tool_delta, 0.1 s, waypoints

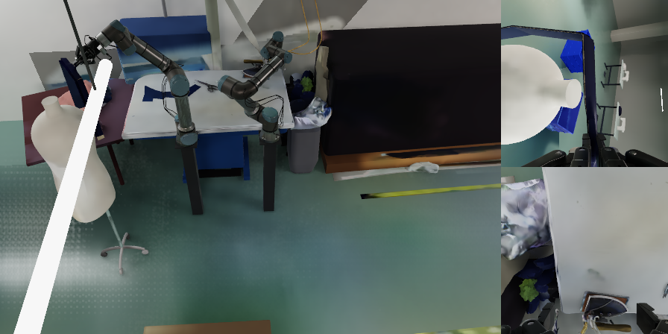R 146 1598 2736, -5 88 47, -100 -2 -6, 88. L -958 1142 1965, -74 42 -53, -34 -91 -24, 9. Camera 2011, -1 70 71, 100 2 0

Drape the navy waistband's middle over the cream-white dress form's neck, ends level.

L527494632504504498491
